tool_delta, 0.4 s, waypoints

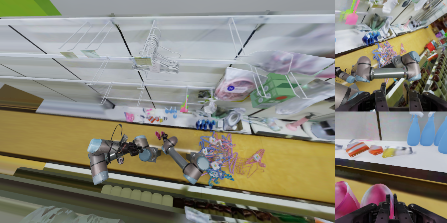R -174 1746 282, -21 57 79, 98 8 20, 8. L -253 767 1, 70 71 -8, 55 -61 -58, 36. Camera 1898, -6 92 38, 100 6 0

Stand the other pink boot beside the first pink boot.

R494495499501500499492 L500500500500500500501
